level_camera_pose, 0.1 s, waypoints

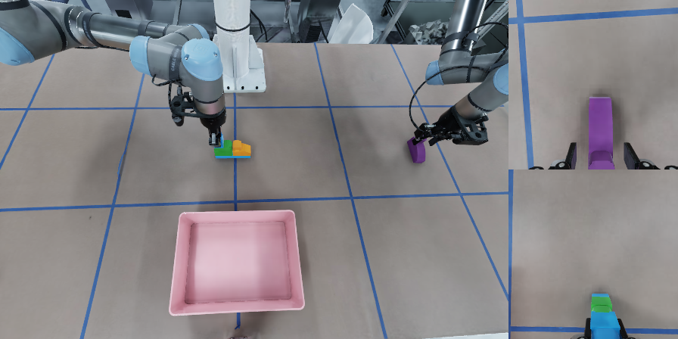R -91 610 382, 0 100 0, -4 0 100, 31. L 655 655 425, 0 100 0, -100 0 2, 59. Camera 707, 4 91 42, 100 -5 0
R477652346500600500496500600031 L664664356500600500400500502059

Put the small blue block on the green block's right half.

R477654346500600500497500600000 L664666356500600500400500502060
